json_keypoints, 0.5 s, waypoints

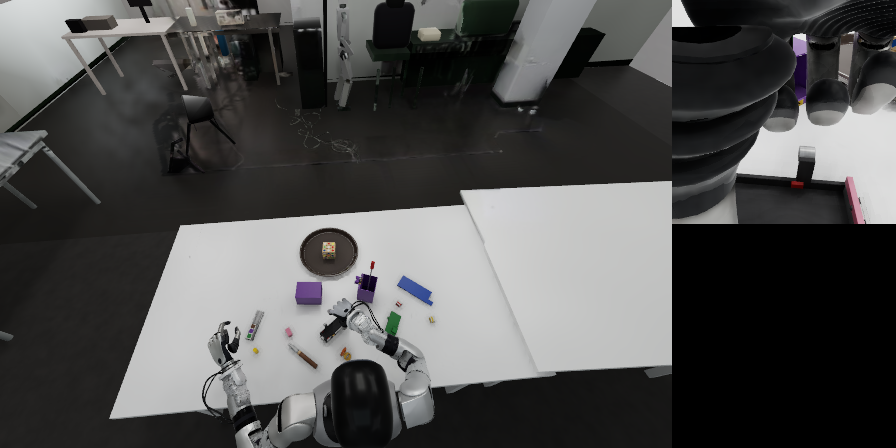R 296 28 61, -6 4 -100, -79 -62 3, 59, tips -11 -67 134, -12 -140 131, 4 -79 86, 19 -84 84, 33 -87 74. L 263 378 167, 93 -24 -29, 37 72 58, 22, tips -11 78 134, -13 113 133, -1 79 85, 14 83 83, 28 83 77. Camera -73 42 1062, 64 -2 -77, -6 -100 -2
{"right": {"points": [303.5, 23.0, 180.9, 327.0, 52.1, 60.2, 264.7, 3.1, 62.3], "thumb": [-11.5, -66.5, 134.3], "index": [-11.9, -140.2, 130.8], "middle": [3.8, -79.4, 86.0], "ring": [18.6, -83.6, 83.8], "little": [33.3, -87.4, 73.7]}, "left": {"points": [151.4, 407.2, 201.2, 270.3, 393.2, 178.9, 255.0, 363.2, 154.7], "thumb": [-11.1, 78.1, 133.9], "index": [-13.1, 113.0, 133.2], "middle": [-1.0, 79.2, 85.1], "ring": [13.9, 82.6, 83.2], "little": [28.3, 82.8, 76.7]}}

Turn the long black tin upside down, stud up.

{"right": {"points": [296.7, 31.3, 140.9, 330.3, 57.2, 21.2, 264.4, 5.8, 20.7], "thumb": [-11.4, -66.6, 134.3], "index": [-11.9, -140.0, 130.8]}, "left": {"points": [151.5, 407.3, 201.3, 270.3, 393.2, 178.9, 255.2, 363.6, 155.0]}}
